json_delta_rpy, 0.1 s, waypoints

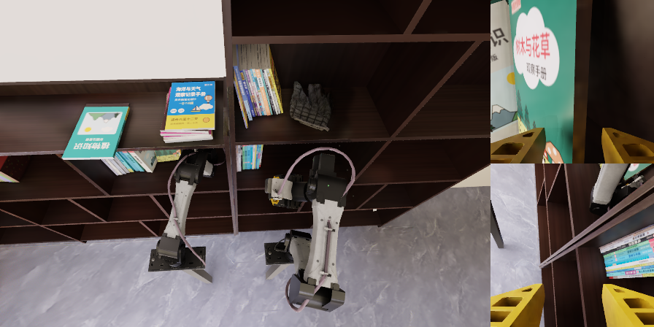R 150 -139 366, 36 64 -68, 92 -11 38, 40. L 546 246 89, 53 85 -2, 81 -52 -28, 38. Camera -159 -23 1056, 52 -3 -86, -5 -100 1

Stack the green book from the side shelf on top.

{"right": {"position": {"x": 0.3, "y": 0.6, "z": 0.0}, "rotation": {"roll": 0.0, "pitch": 0.0, "yaw": 0.2}}, "left": {"position": {"x": 4.7, "y": 16.1, "z": -2.2}, "rotation": {"roll": 1.7, "pitch": 2.1, "yaw": 2.4}}}
